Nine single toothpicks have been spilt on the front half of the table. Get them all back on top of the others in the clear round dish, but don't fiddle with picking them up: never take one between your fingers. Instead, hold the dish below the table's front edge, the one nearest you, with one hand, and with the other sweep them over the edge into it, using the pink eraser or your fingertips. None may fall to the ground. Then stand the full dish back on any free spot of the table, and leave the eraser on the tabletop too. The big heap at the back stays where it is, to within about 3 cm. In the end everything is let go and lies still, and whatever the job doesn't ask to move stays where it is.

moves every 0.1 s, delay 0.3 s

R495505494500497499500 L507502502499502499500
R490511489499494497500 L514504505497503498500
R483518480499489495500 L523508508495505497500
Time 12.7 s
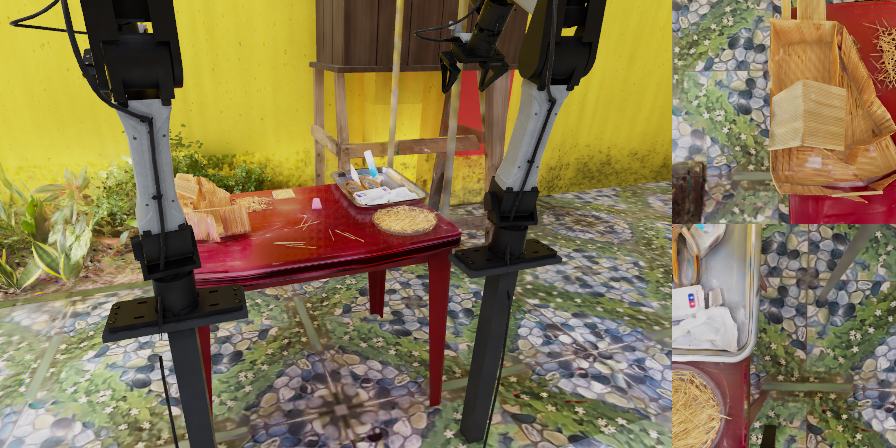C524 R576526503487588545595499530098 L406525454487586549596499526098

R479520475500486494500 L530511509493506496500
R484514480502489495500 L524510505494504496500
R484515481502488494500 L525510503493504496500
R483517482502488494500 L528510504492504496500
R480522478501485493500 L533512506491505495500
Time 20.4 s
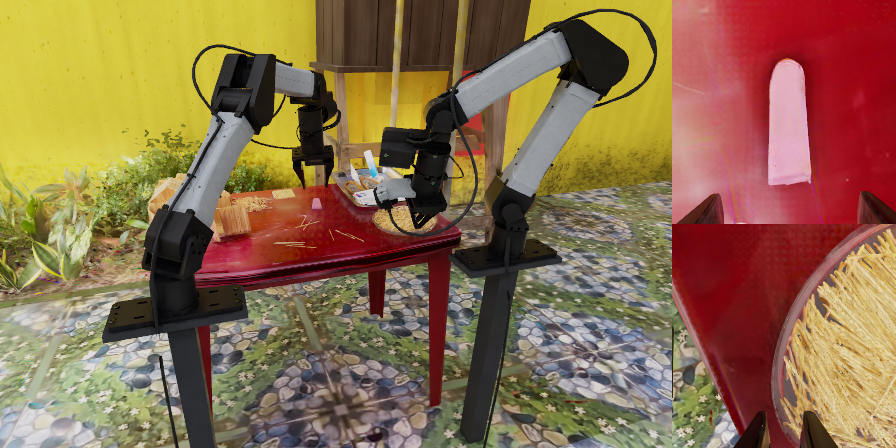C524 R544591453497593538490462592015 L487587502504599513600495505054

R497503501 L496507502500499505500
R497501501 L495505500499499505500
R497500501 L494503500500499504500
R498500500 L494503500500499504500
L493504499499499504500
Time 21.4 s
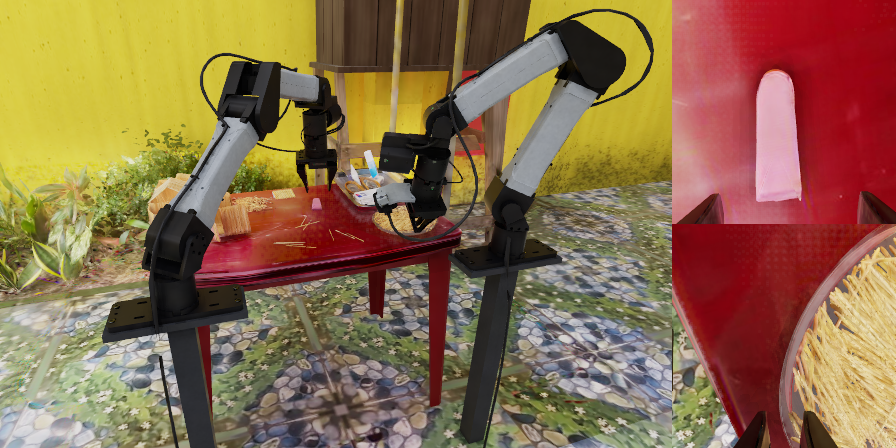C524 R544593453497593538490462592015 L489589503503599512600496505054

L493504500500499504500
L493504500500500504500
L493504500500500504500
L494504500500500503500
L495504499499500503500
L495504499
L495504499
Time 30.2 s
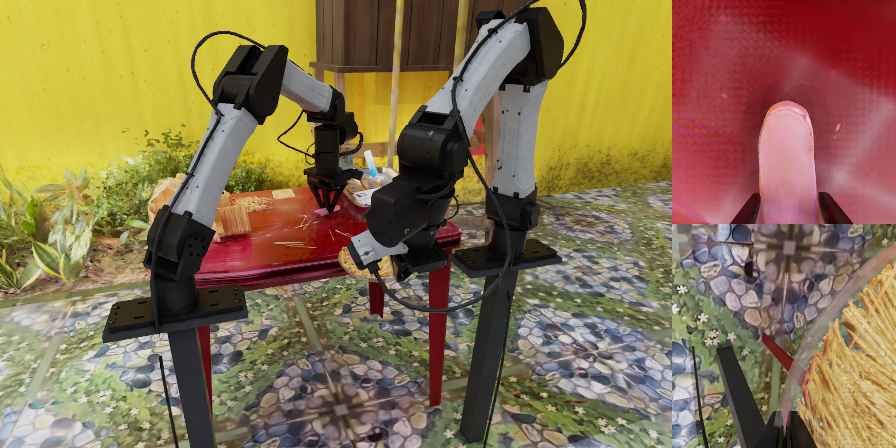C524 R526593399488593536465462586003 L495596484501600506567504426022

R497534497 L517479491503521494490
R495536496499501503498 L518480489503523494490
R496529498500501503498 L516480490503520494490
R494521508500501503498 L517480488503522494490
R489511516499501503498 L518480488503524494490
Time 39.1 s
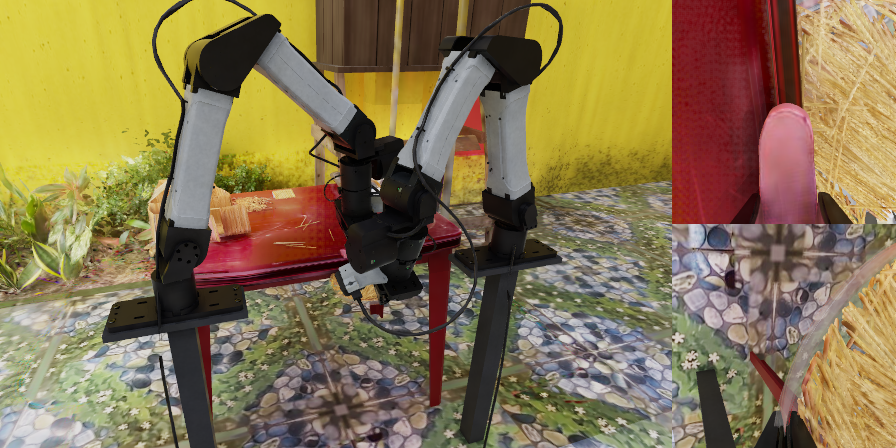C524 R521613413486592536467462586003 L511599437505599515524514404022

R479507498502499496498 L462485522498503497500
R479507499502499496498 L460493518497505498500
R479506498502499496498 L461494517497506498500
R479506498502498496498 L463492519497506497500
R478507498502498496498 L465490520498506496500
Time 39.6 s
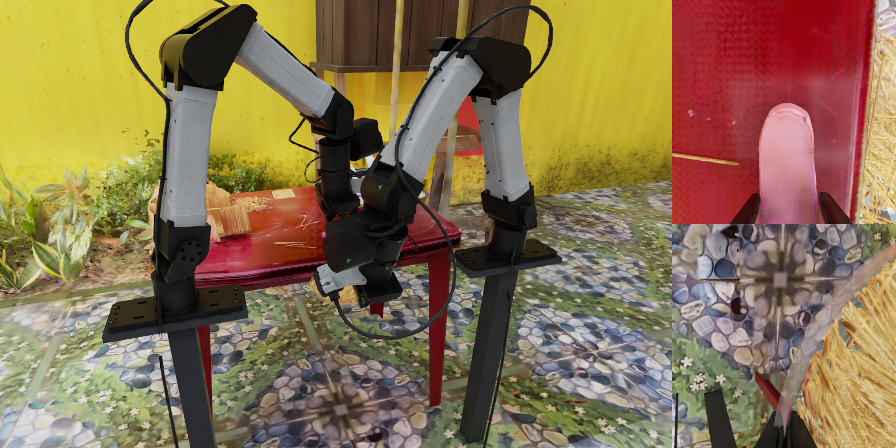C524 R511612409483592534469462587003 L499593444505599513528511405022

R479507498502498495498 L465491518498507496500
R480508499502499495498 L467492515498507496500
R488508501502499496498 L478491509499507497500
R489508501502499496498 L484496505499506497500
R490508501502499495498 L488499504499506497500
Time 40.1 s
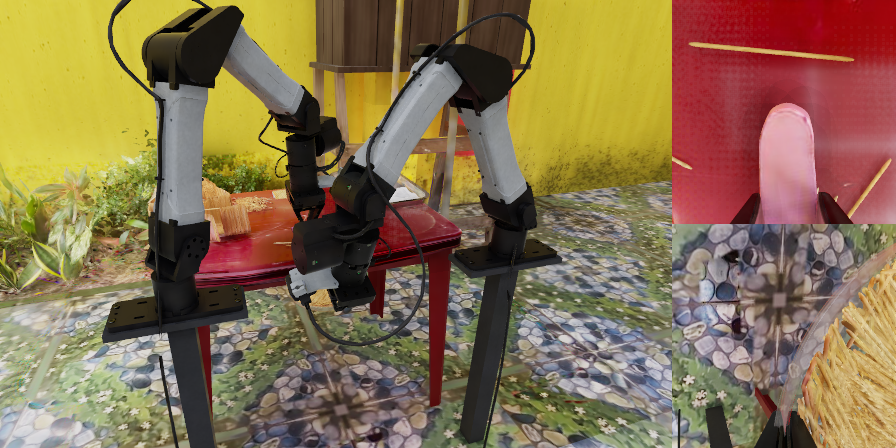C524 R499612405483593534469462587003 L483594454505600508527506404022

R486508500502499496498 L489502504499505497500
R492509502502499496498 L491506503500503497500
R500509505502499496498 L497509500500503497500
R505510506502499496498 L501510499500503497500
R505509506502499496498 L503508501501502497500
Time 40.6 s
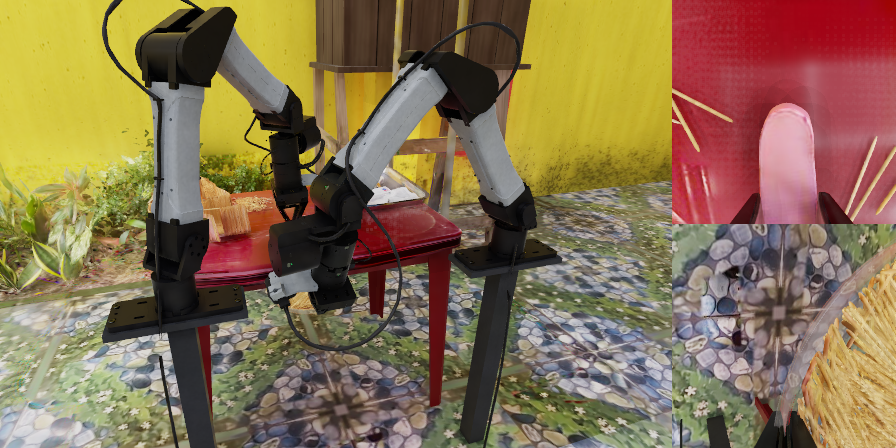C524 R492611403483593534469462587003 L476594457506600506524504403022

R504509505502499496498 L503504502501502497500
R504509505502499496498 L503504502501502497500
R503509505502499497498 L503505502501502497500
R502509504501499497498 L502506501501501497500
R502509504501499497498 L502504500501501497500
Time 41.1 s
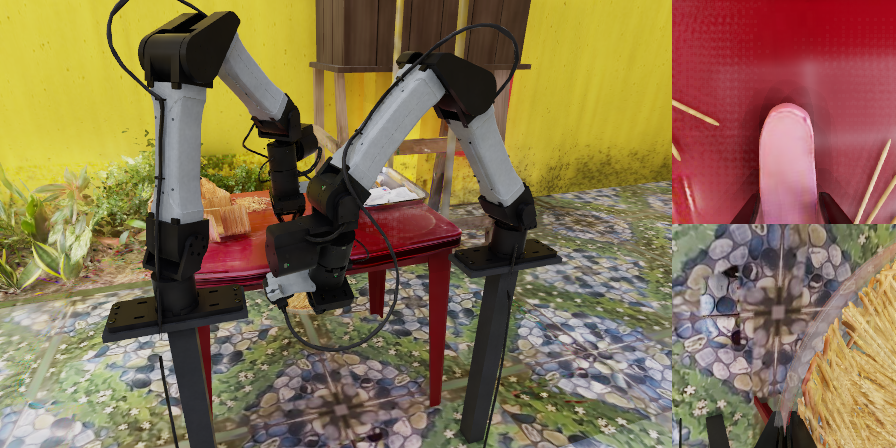C524 R492611403484593535469462587003 L475598457506600505523504403022

R502509504501499497498 L502503500501501497500
R502509504501499497498 L502503500501501497500
R502509504501499497498 L502502500501501497500
R502509504501499497498 L502502500500501497500
R502508504 L502502500500501497500
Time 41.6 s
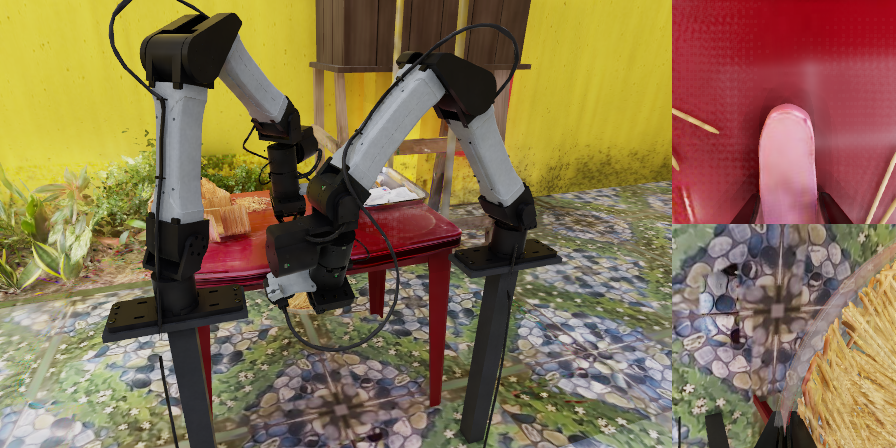C524 R492611403485592535468462587003 L475599457506600505523504403022

R501505502 L502502500500501497500
R500502500 L502502500500501497500
L502502500500501497500
L502502500501501497500
L502502500
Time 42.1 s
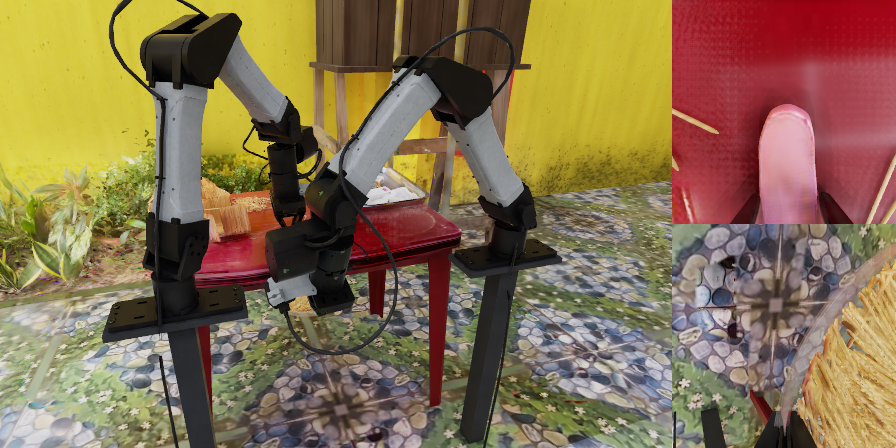C524 R492613405487592536467462586003 L475599457506600506523504403022

L501502499
L501502499
L501502499
L503501490
L505500481
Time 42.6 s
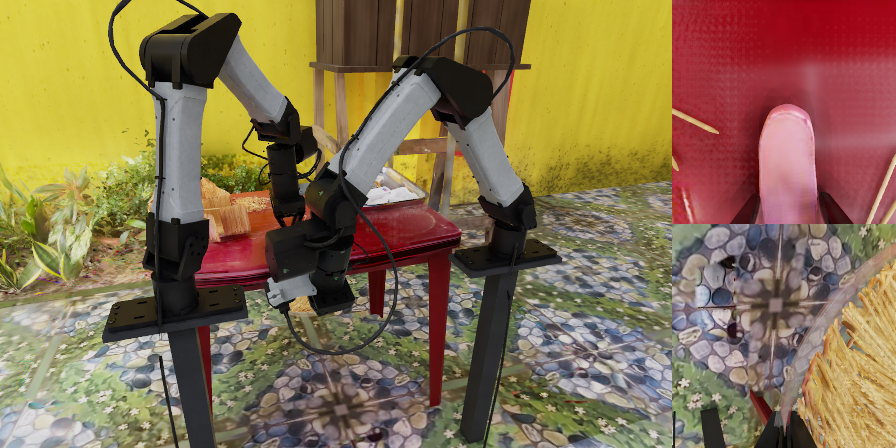C524 R492613405487592536467462586003 L475599457507600506523504403022

L507500472
L509500464
L509501456495500499500
L506501454494499499500
L504502454493498500500
L502502454493498500500
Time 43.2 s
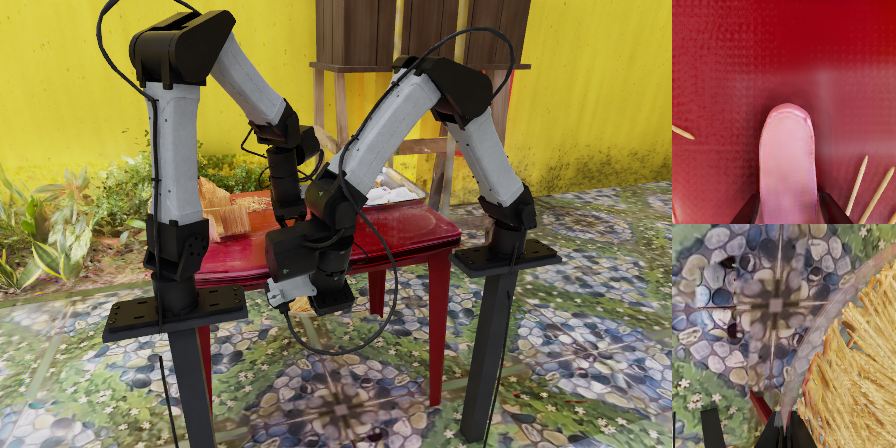C524 R492614405487592536467462586003 L477599454508599512521510403022

L502503453493498501500
L501502451493498501500
L500503452492498502500
L498503455492498502500
L495504466492497502500
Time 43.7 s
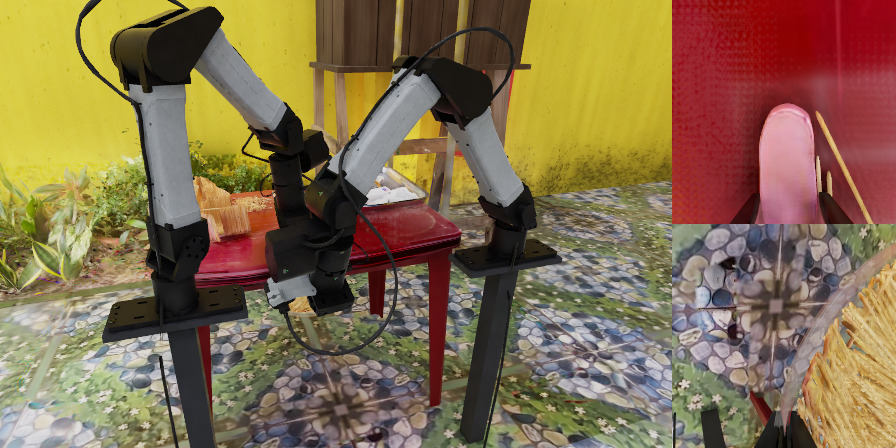C524 R492614405486592536467462586003 L481599442510599513521511403022

L494504467492497502500
L494503468492498503500
L494503465492499503500
L493504470492499503500
L492504472492499503500
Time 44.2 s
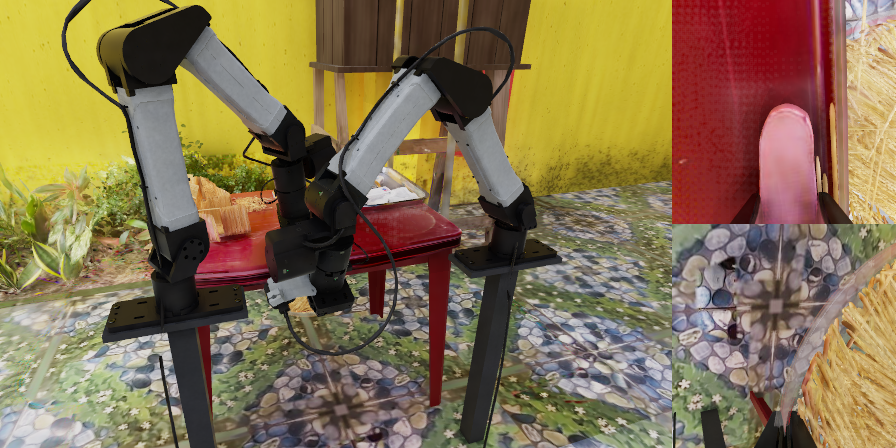C524 R492614405486592536467462586003 L483599434511598513521510403022

L492505474492499503500
L492505471492499503500
L492505470492499503500
L493505469492500503500
L492503471491500503500
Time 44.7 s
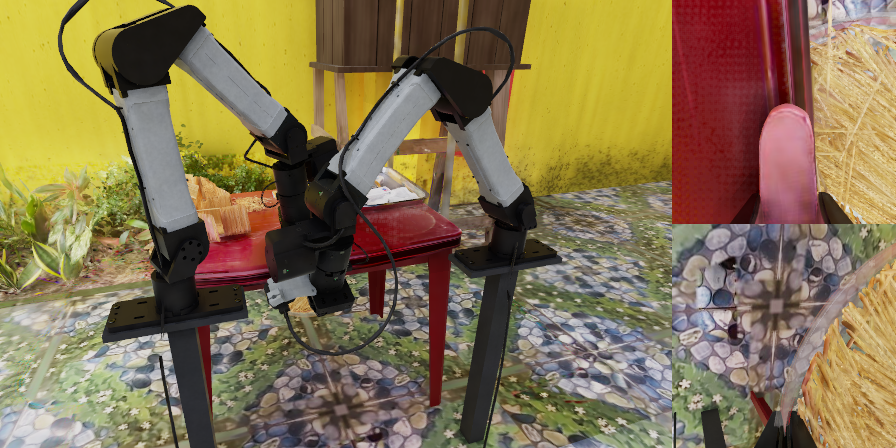C524 R492614404487592536467462586003 L484600430511598514522511403022

L491503474491500503500
L490503477491500503500
L490504478491500503500
L490504479491500503500
L500500500500500500500
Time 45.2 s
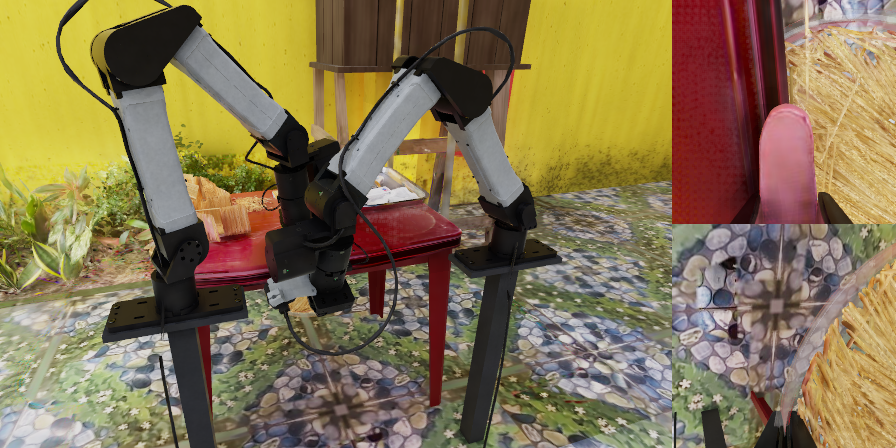C524 R492614404487593536467462586003 L485600428511598514522512403022

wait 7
L501489497
L501478496
R507500502 L499471507499498500500
R513500504 L498465521500495499500
R520500506 L496472536501493498500
R520494506 L491482542500493500500
R515487503498500505498 L489492541499494501500
R512484500497500506498 L490494541498495501500
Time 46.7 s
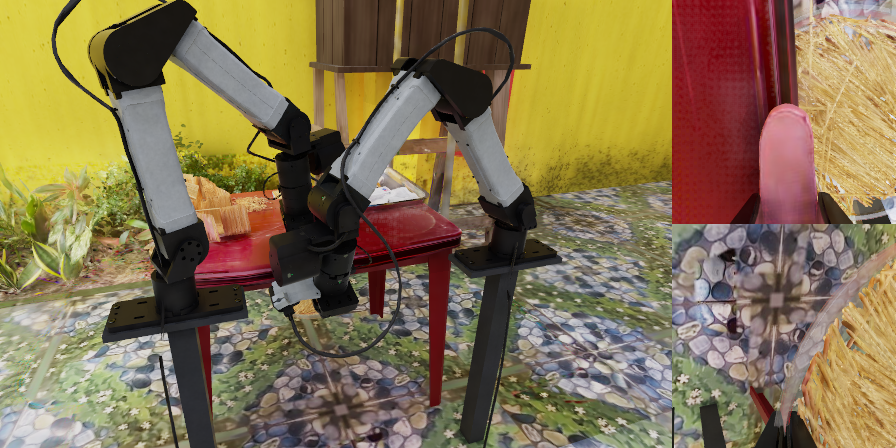C524 R496616406489592537466462586003 L485594430511599513525510404022

R513486499497500506498 L493492543500495500500
R515489500498501506498 L495490545500495500500
R515490501498501505498 L494490545500495500500
R513490500498501505498 L493491545500495500500
R510489500498501505498 L491491543500495500500
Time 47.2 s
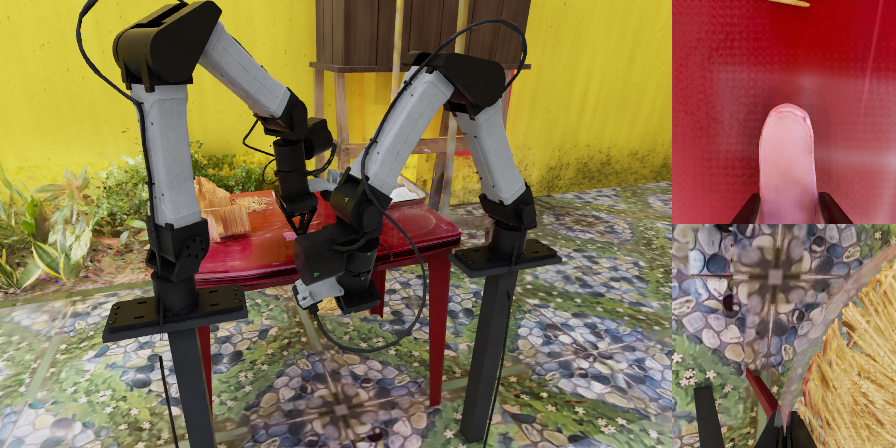C524 R505616410490592537464462585003 L481594447508599511537508407022

R504490498498502505498 L491492543500495500500
R500490497498502505498 L491492543499494500500
R496491496498502505498 L492492543499494500500
R497491496498501504498 L491492543499494500500
R497491497498501504498 L491491540498494500500
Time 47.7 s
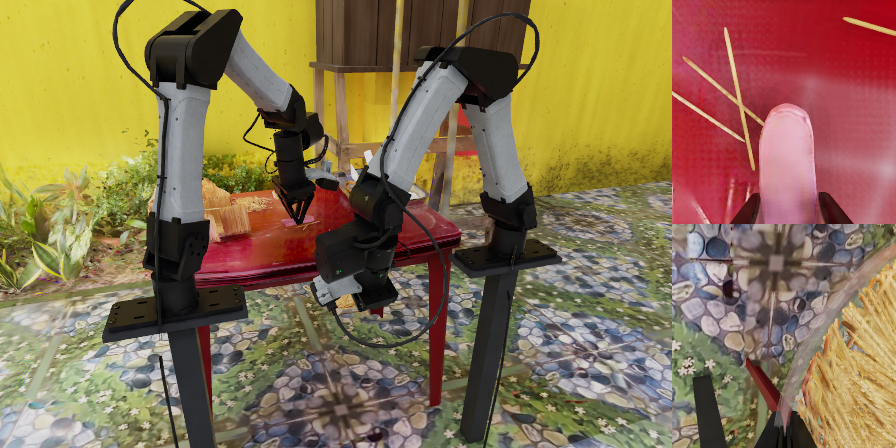C524 R511616411490592537464462585003 L478594466507599511546507411022

R498491497498501504498 L490491536498494501500
R498491497498501504498 L492492525498496501500
R498491497498501504498 L493497517498497501500
R497490497498501504498 L494501512498497501500
R497490497498501504498 L495502513
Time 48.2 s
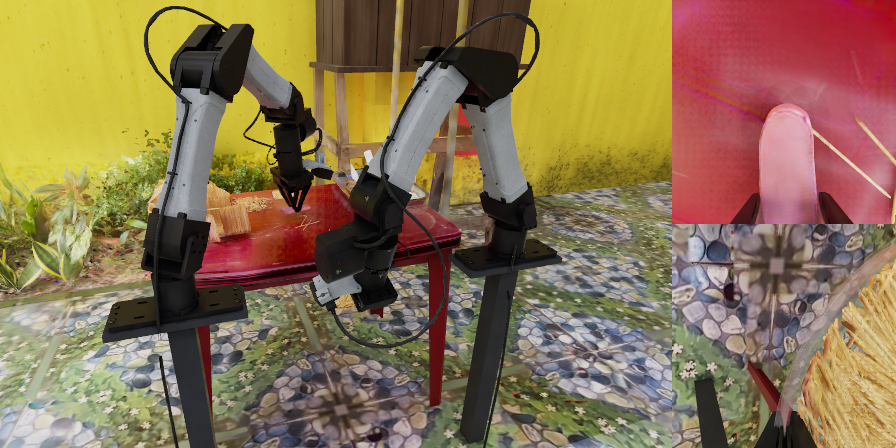C524 R511616411489592537465462585003 L475594484506599511554505416022

R497490497498501503498 L496504510
R498491497499501503498 L497502506
R498491497499501503498 L498501504
R498491497499501503498 L499502505
R498491497499501503498 L499505504
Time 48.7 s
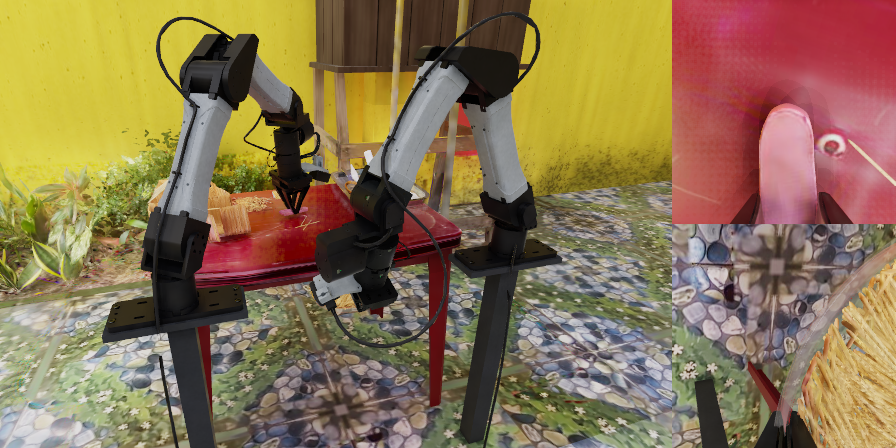C524 R511616411489592537465462586003 L474597488505600508556503417022

R498491497499501503498 L498507502
R498492497499500503498 L498507501
R499494499 L498505502
R501497501 L498505501
R502500502 L497505500
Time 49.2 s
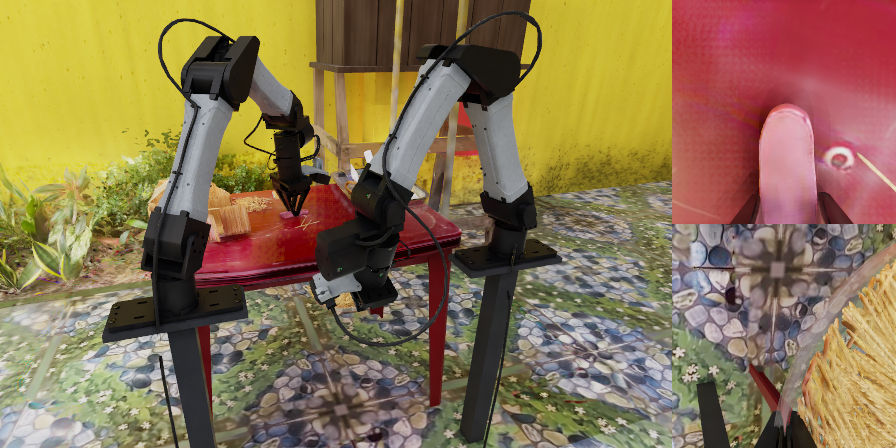C524 R511615410487592536466462586003 L474599488505600508556504417022

R502500502 L497505500
R502500502 L497504500
R502500502 L498504500
R502500502 L498504500
R502500502 L498504501
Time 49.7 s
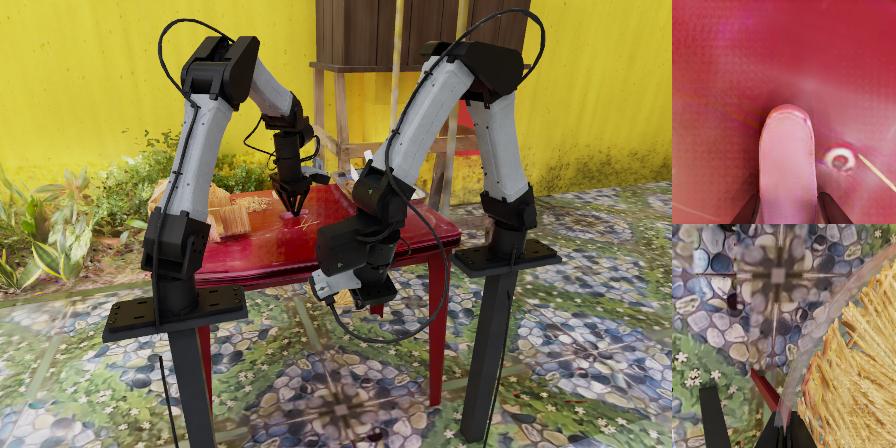C524 R510614410486592535467462586003 L474599488506599508556504417022

R501500502 L498504500
L497504500
L497504500
L497504500
L503504492
L508504484
L513503476
L518503469
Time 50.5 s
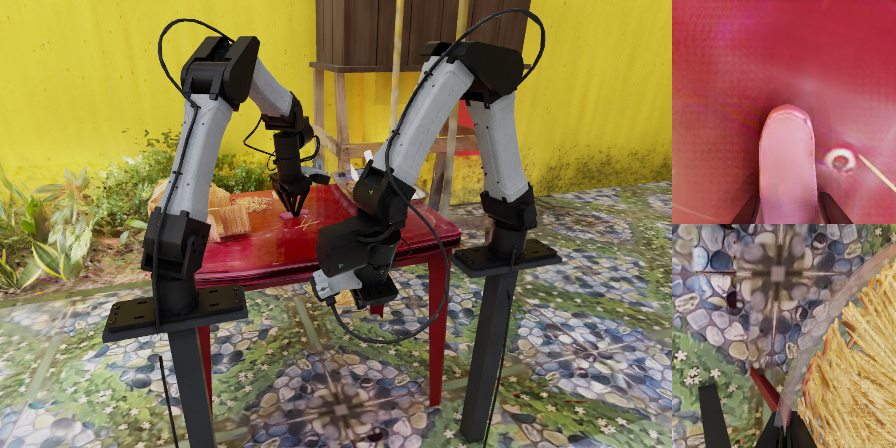C524 R511614410486592536467462586003 L474599488506599509556504417022

L523504460496499500500
L525504454494499499500
L525503452493499498500
L523503451492499498500
L522502451491499498500
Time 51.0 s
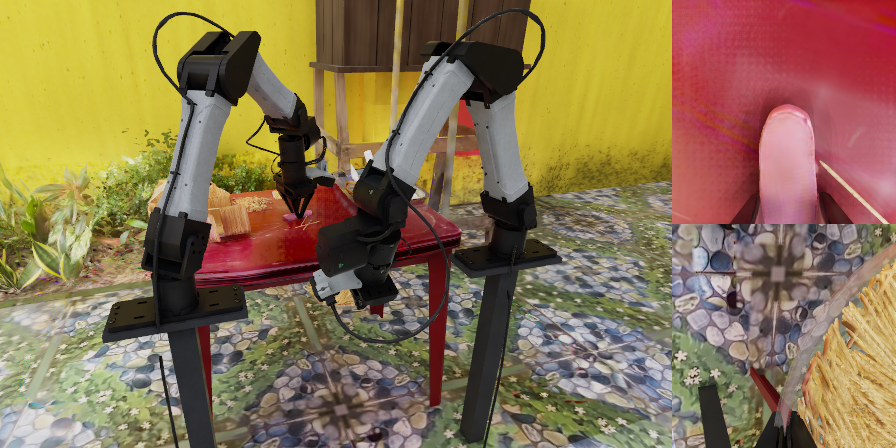C524 R511614410486592536467462586003 L477599485504599516556511418022

L521501450491499499500
L521500450491500499500
L520500451492501499500
L516500454492506500500
L512499457493512500500
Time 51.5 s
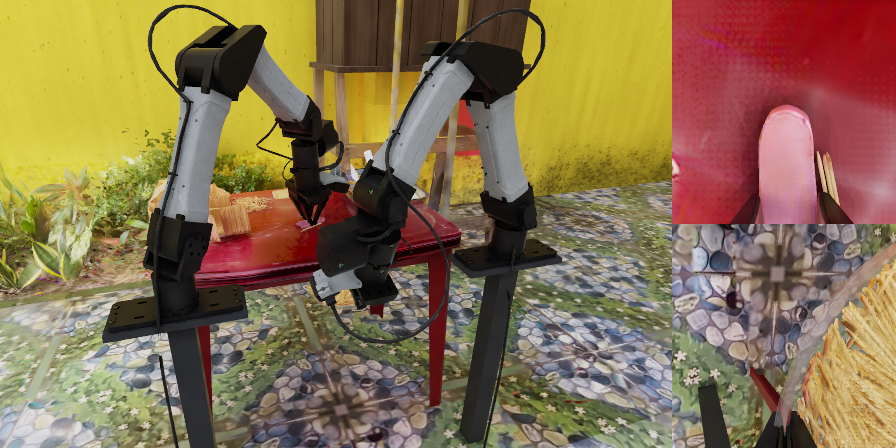C524 R511614410486592536467462586003 L486599473504599516556511418022

L508499459493518501500
L506499460494523501500
L505500459494526501500
L504499458494527501500
L504497456495520501500
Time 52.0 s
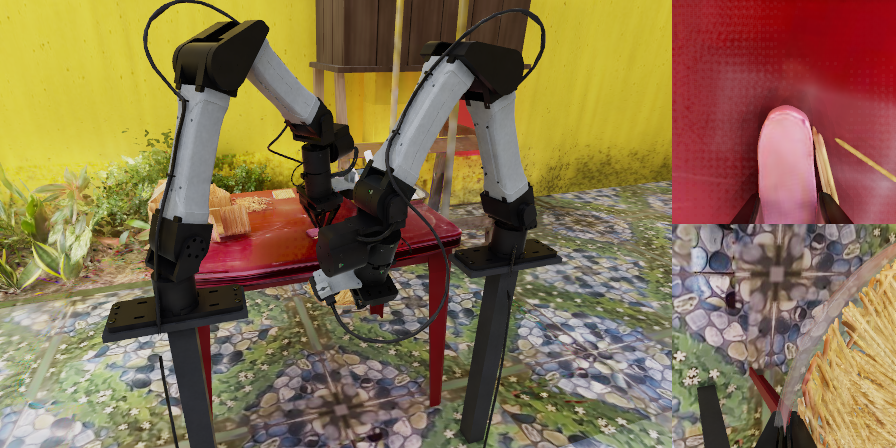C524 R510614410486592536467462586003 L493600462507599514547509412022

L504498454495513501500
L504499454495507501500
L504499456496503501500
L504500458496500501500
L504502459496499501500
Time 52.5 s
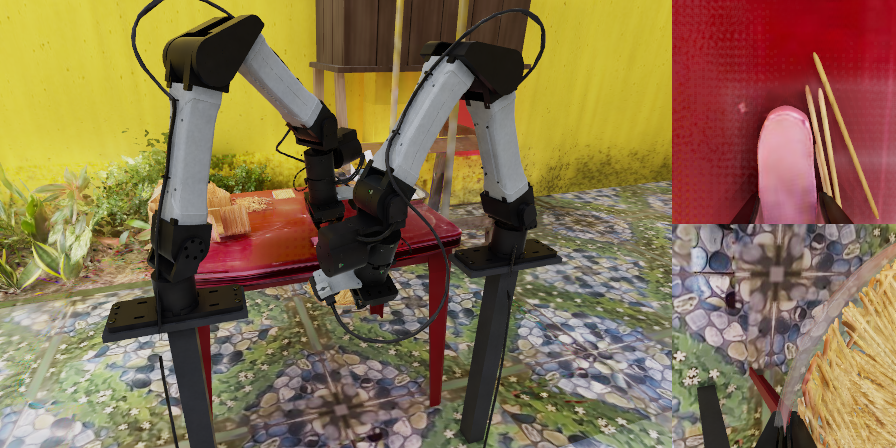C524 R510614410486592536467461586003 L496600450509599511524508403022

L501503468495498501500
L500503472496498502500
L498502474495498502500
L499503472495499502500
L498503474494499501500
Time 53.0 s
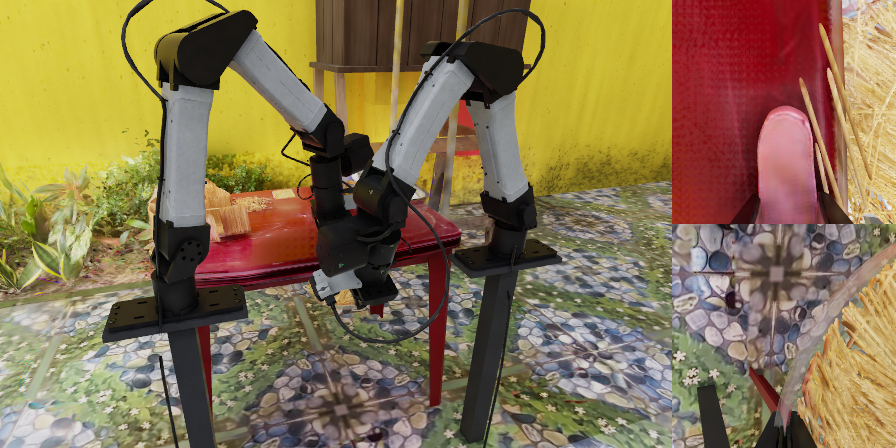C524 R510614410486592536467461586003 L499600439510599511521508403022

L498503473494500501500
L497503474493500501500
L498503472493500501500
L498505472493500501500
L498504471492500501500
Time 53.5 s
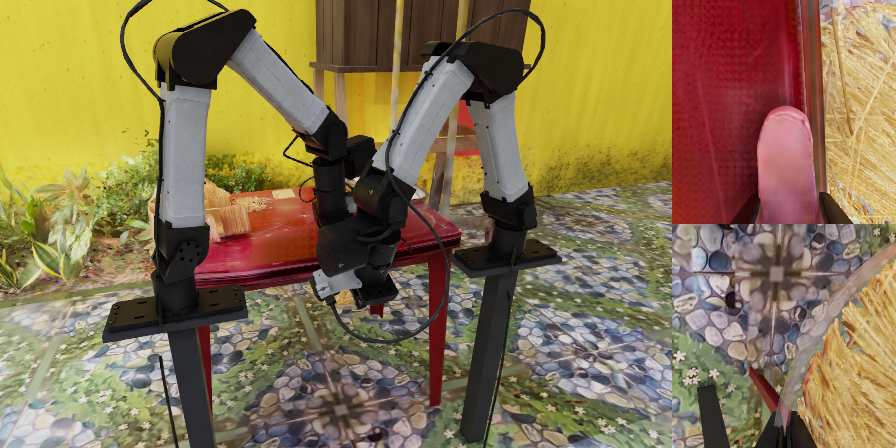C524 R511614410486592536467461586003 L500600436509599513522511403022

L498504472492501501500
L497503474491501501500
L496502476491501501500
L496502477491501501500
L495502478492501501500
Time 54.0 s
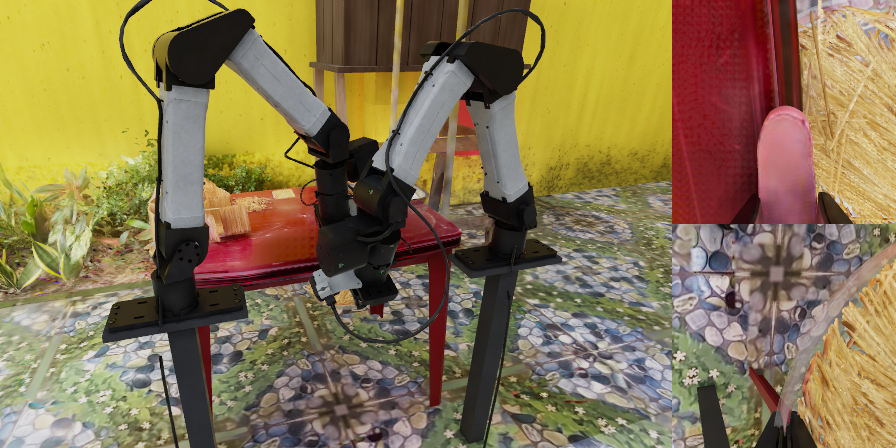C524 R511614410486592536467461586003 L501600434509599515523512404022

L500500500500500500500
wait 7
L500489498
L501478497499500500500
L490471498498500500500
L482464500498500499500
R502500494 L469469503499501498500
R504500488 L459478506499501499500
R505500483 L453490504
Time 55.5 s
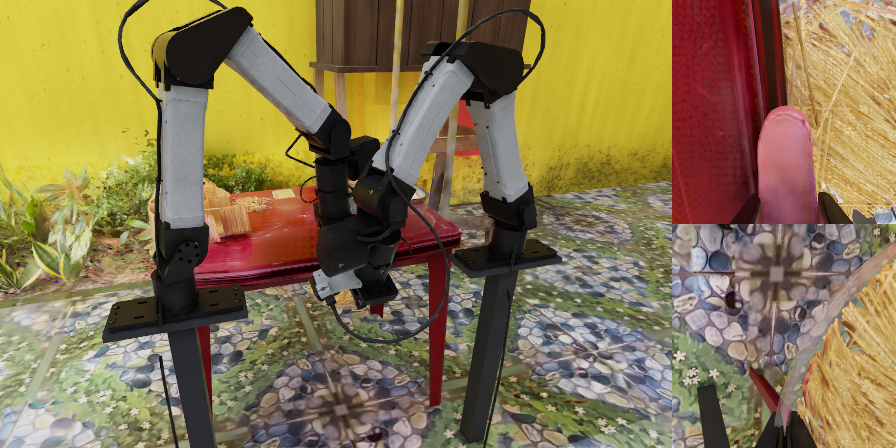C524 R511614410486592536467461586003 L500598432508599511523509403022

R505500478 L451496501497503501500
R504500475 L453495501498504500500
R503501474 L456493503498504499500
R505502475499503500498 L457493503499505499500
R508504478500503498498 L457495502499505500500
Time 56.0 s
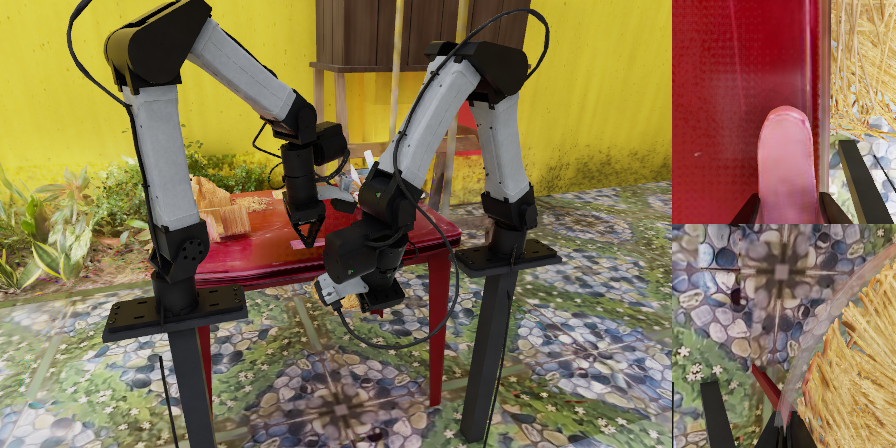C524 R513613406486592536465461585003 L484593434508599508526506404022

R510504479500503498498 L457496501499505500500
R514492486500503497498 L457497500498506500500
R518480492500503497498 L457498501498506499500
R515480497500503497498 L469498499499506499500
R515469498499503499498 L483504496500507500500
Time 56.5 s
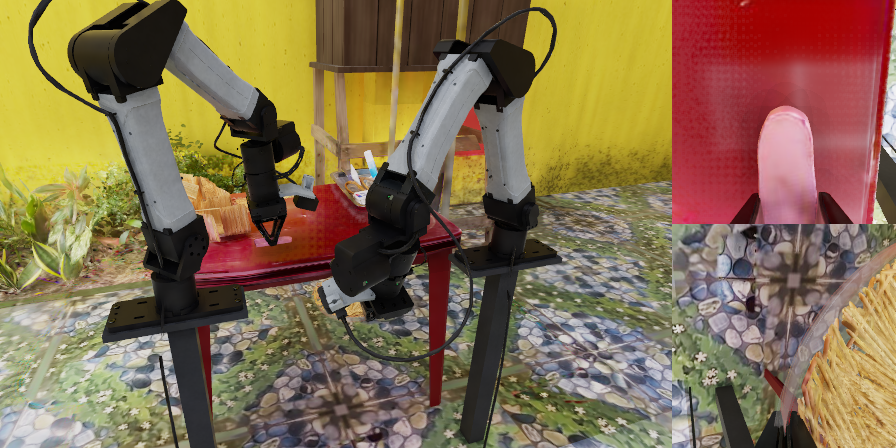C524 R514611397483592536465461585003 L466593437509599505527503404022

R516465499498502499498 L495510496500507500500
R515470500 L498509497501505499500
R518468502 L500508502502503499500
R521467505500502497498 L501507504503502499500
R519473504500502497498 L501505504
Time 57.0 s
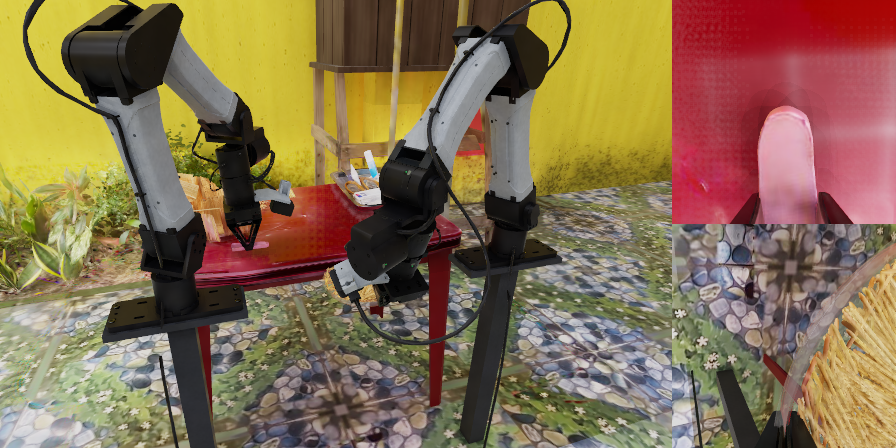C524 R519601397484592536466461585003 L456597436508600501524499403022

R516480517500506497498 L500502503
R513488529500510497498 L500499503
R513494534500512497498 L501499503
R513498540500514497498 L500498503502500499514
R511500539500513497498 L500497503502500499508
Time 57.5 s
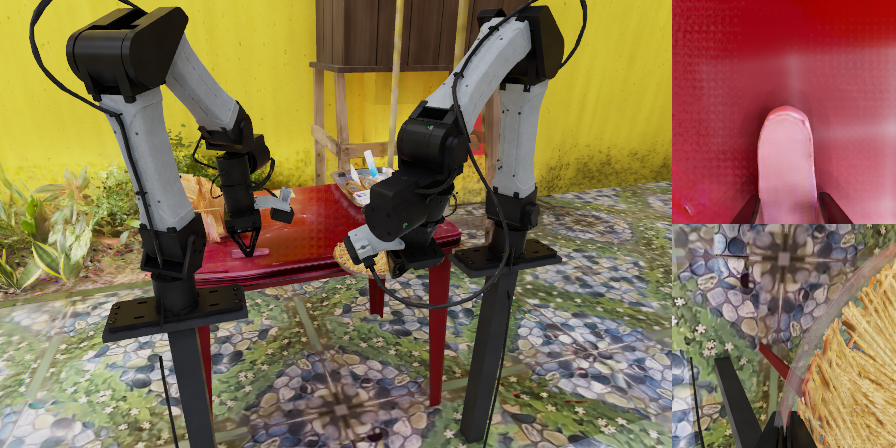C524 R524590400484592536468461586003 L456599436509600501522499402022

R510502542499514498498 L500496503
R507502528499509498498 L500496502
R506502527499508498498 L500493502501500499510
R505502529499508499498 L500490502501500499510
R507502536499510499498 L500487502501500499506
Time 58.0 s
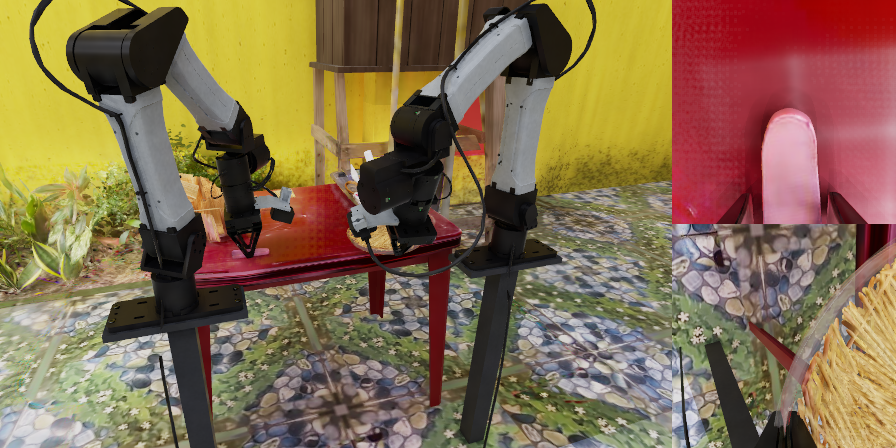C524 R528588418492592539485461591003 L456600436509600502522500402030

R507502539499511499498 L500480502
R505501538499510500498 L500473503
R504502536499509500498 L500470504
R505502537499508500498 L499462502502500499505
R504502539499508500498 L498457500501500499505
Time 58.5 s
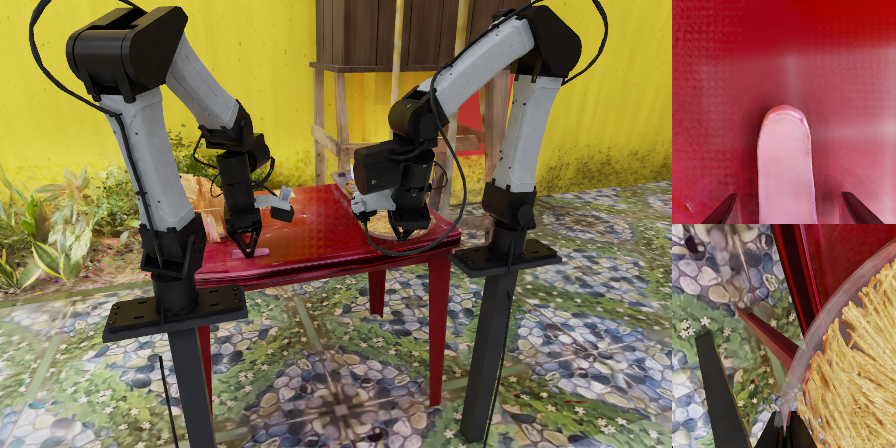C524 R532588432500592539499461592003 L456598436509600501522499402039

R502502530500505501498 L498461499
R499507522500503501498 L497461499502499492500
R497512516500501501498 L497462498502498485500
R496518511 L498456500504497479500
R495523507 L503452503507499476500
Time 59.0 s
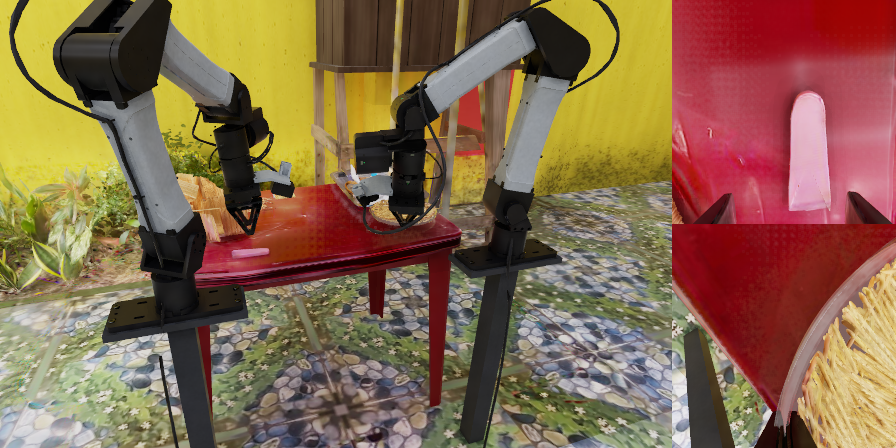C524 R536588448506592538514462591003 L457586439511599504522502403044

R493522502 L506451503507501475500
R492520501 L507452502507501474500
R491516501 L507451502507501474500
R492515501 L508450502508501473500
R494512500 L509450501509502474500
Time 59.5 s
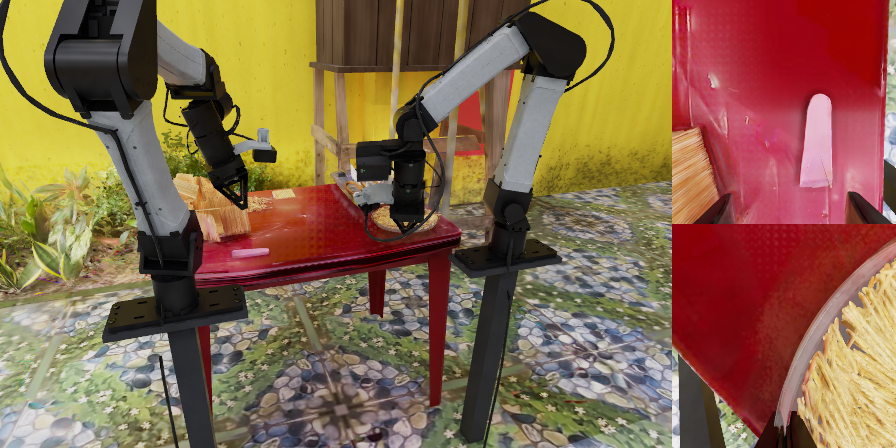C524 R537594451507592537515462591003 L454573442533594511530501405044

R494509499 L510451501509502475500
R494508497499500500514 L510463498506503481500
R495507496498500500506 L510475496504503488500
R495505495498500500507 L509484494502503493500
R495503494 L506488495502502496500
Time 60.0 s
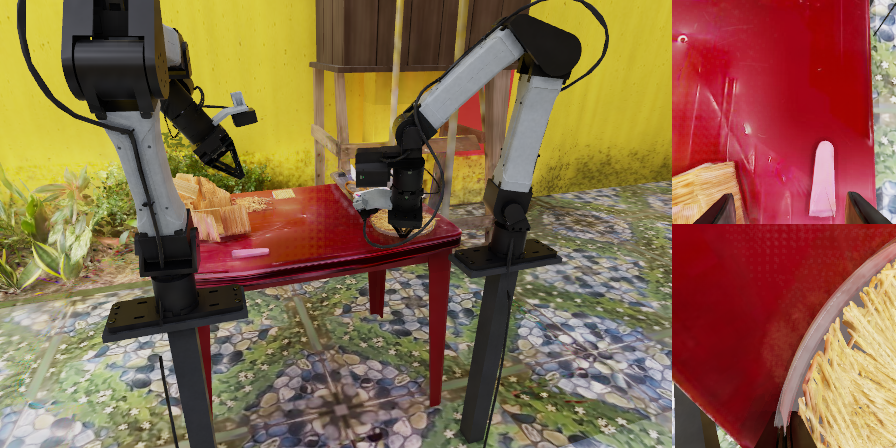C524 R536597452506592539515460591004 L453559445558579520534500406044

R495496494 L505489496502501497500
R495489495 L504489497502501497500
R495482496 L503489497502501497500
R494477496 L503490497502501498500
R496476497 L503490497
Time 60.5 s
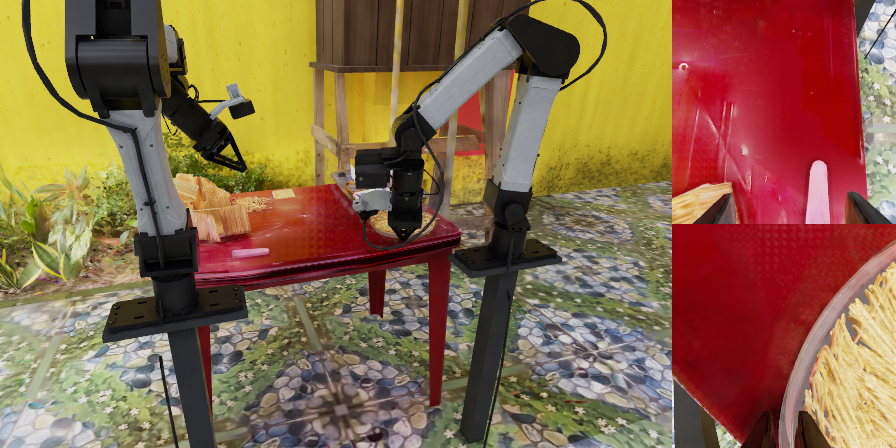C524 R536597451507592539513460591011 L455556445563575520532498405044

R498476498498501501500 L503490497
R502471504496502505514 L503490497
R504464509495503509514 L502490497
R503471508495502508508 L502490497
R501473506494500508515 L503490497
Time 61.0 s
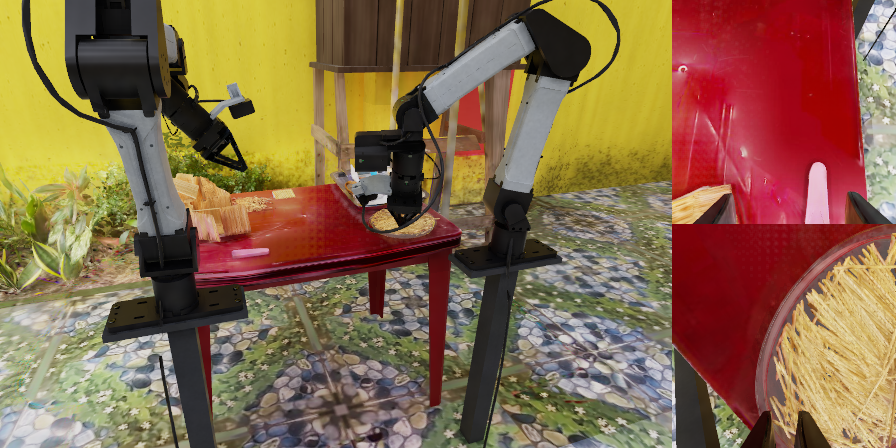C524 R535588451504592539515460591014 L455556445563575520531498405044

R500477505493499506515 L503490497
R499476506492499507508 L502490498
R496476505493498508500 L502490498
R494485500494497506500 L502490497
R494489498494497505511 L502490497
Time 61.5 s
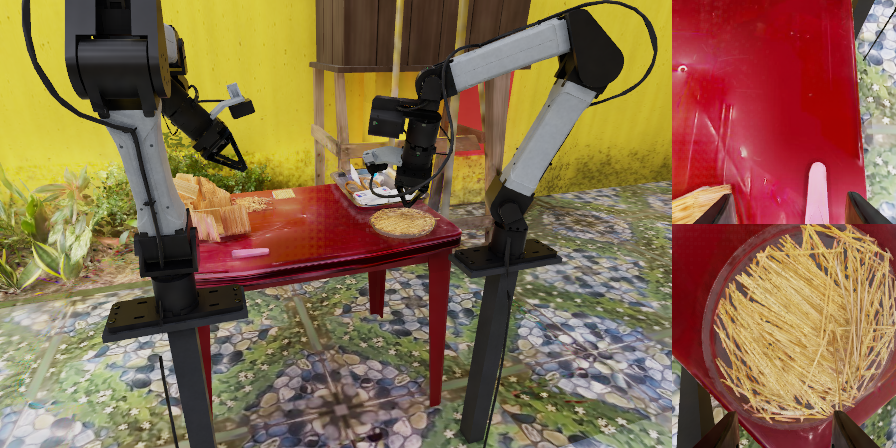C524 R539576457496593537524465590039 L455556444564575520531498405044

R493490498495497505511 L503490497
R492487500495498506506 L503490498
R491486500496498506500 L502490498
R491487501496499506500 L502490498
R491489500496498506500 L502490498
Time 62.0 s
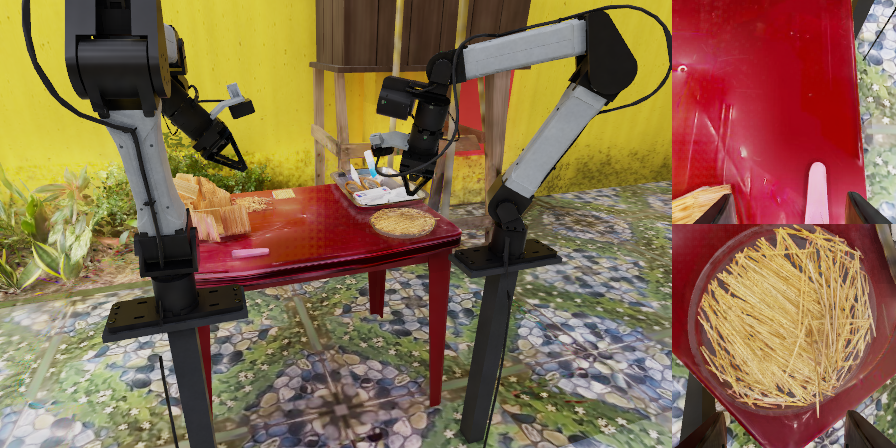C524 R541571459491593534526469591049 L455556444564575520531498405044

R491488501496499506500 L502490498
R490489500496498506500 L502490498
R489491499496498505500 L502491498
R489494497496498505500 L502493498
R489496497497498504500 L501495498
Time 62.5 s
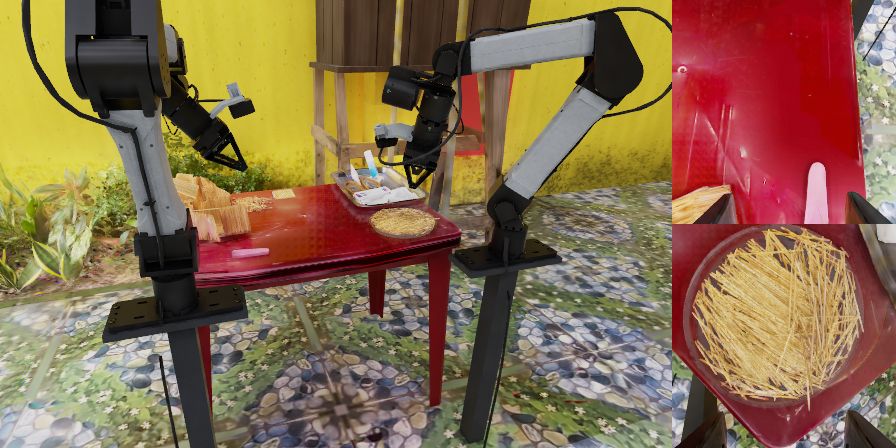C524 R542567461489594533528471592049 L455556444564575520531498405044

R489496498497498504500 L501496498
R489496498497498504500 L500496499
R489496498497498504500 L500497499
R489496498497499504500 L500497499
R488495498498499504500 L500497499
